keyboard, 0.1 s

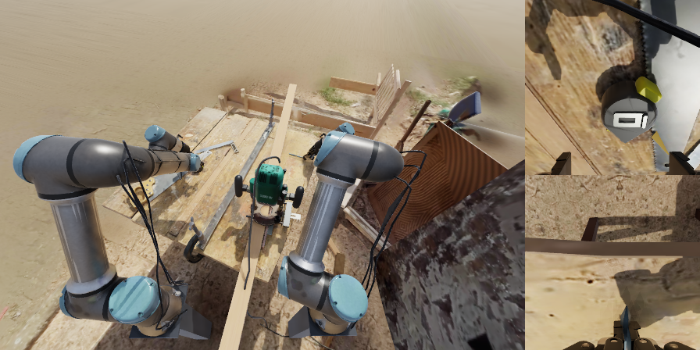R 274 902 895, -48 85 22, -42 0 -91, 7. L -328 851 809, 35 87 35, -70 0 71, 87. Camera 923, 2 77 64, 100 -2 0

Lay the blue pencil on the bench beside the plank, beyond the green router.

R> x7 L> a1
